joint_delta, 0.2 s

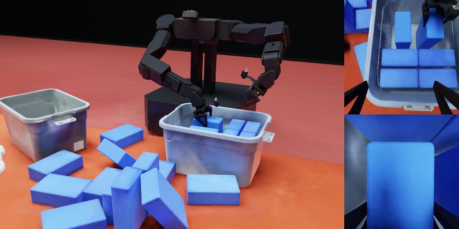R joints -59 -8 102 -67 -59 12 47, 328 218 213, -4 41 -91, 100 8 0, 67. L joints 93 -58 -112 52 3 -76 45, 447 457 404, 5 -56 -82, -100 -10 1, 98. Camera 1909 852 879, -83 -44 -34, -47 88 0

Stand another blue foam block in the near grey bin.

R504496501512503506492459 L500500500500500500500502
